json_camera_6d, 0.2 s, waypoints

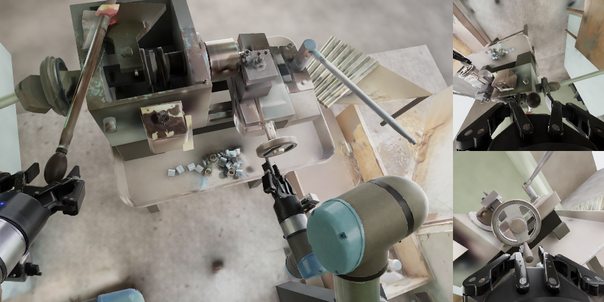R 133 52 965, -29 -80 52, 67 22 71, 38. L -295 35 551, -4 -44 90, -99 -11 -10, 63. Camera 1795, 13 -31 -94
{"right": {"position": [0.133, 0.052, 0.965], "rotation": [0.686, -0.552, -0.475, 0.669, 0.222, 0.709], "gripper": 0.038}, "left": {"position": [-0.295, 0.035, 0.551], "rotation": [-0.146, 0.890, 0.432, -0.988, -0.113, -0.102], "gripper": 0.063}}

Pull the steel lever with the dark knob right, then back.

{"right": {"position": [0.147, 0.050, 0.971], "rotation": [0.539, -0.582, -0.609, 0.794, 0.110, 0.597], "gripper": 0.037}, "left": {"position": [-0.295, 0.035, 0.551], "rotation": [-0.146, 0.890, 0.431, -0.988, -0.113, -0.102], "gripper": 0.062}}
